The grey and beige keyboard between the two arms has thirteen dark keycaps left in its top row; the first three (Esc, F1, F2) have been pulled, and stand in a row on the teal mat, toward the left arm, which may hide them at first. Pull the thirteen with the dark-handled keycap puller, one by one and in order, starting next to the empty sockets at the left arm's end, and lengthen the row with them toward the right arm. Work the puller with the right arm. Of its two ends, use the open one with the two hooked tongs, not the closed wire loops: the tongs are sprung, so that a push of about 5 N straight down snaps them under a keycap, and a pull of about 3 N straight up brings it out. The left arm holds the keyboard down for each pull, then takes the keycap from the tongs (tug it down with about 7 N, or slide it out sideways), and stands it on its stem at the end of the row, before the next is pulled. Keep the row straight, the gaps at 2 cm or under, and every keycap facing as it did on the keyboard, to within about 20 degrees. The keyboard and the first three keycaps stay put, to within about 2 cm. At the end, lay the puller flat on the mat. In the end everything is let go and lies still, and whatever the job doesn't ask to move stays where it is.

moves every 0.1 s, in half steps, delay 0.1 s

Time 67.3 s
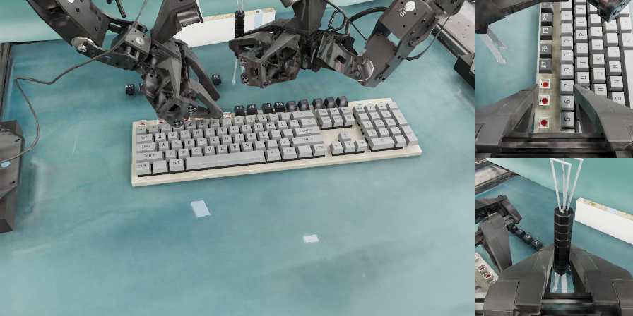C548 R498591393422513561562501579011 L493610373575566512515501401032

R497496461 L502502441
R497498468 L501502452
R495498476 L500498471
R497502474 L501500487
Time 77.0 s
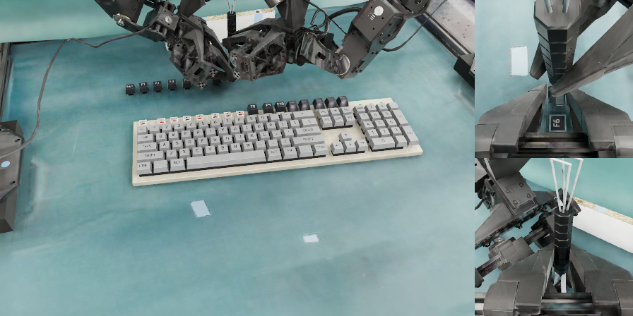C548 R495599408422515560561500579011 L499618406576564513517500401016

R502446501500500506490 L496518493
R515450502500500508490 L494520493
R528470504 L495516497
R526480503 L495512497
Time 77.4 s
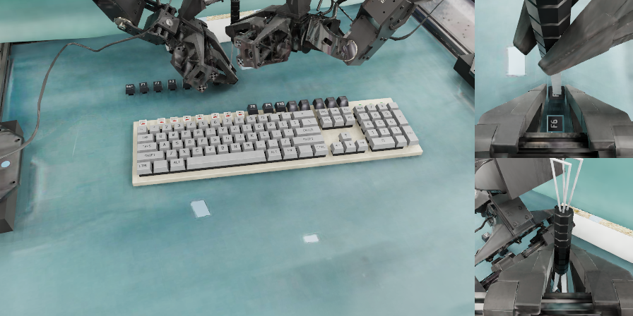C548 R497593409422514561561500579011 L500620406575564513516501401016

R515482500 L495510497
R509484495 L495508497499500502517
R509484493 L495508497499500502517
R510482493 L495508497498500501511
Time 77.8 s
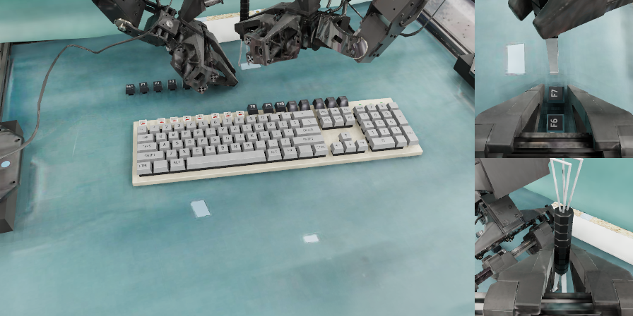C548 R500593409422514561562500579011 L499620406575564513516501401025

R510484491 L495508497
R508486491 L493474498
R504484493 L493444496
R503486495 L496430499
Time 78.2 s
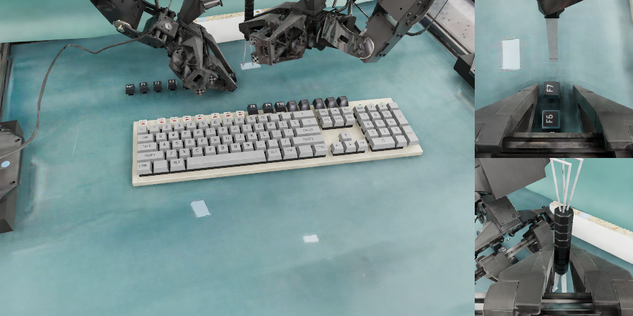C548 R502592409422514561561500579011 L499620404575566511516499401031

R501486483 L499442475
R502488472 L501462444
R500486465 L505470430
R499486459 L508476425
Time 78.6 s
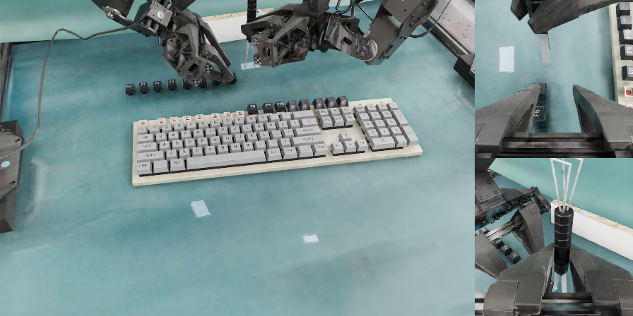C548 R503592406422514561562501579011 L498613398574566512516499401031

R498486455 L504480426
R495486454 L502484429
R493486452 L503486424
R495490452 L503486422
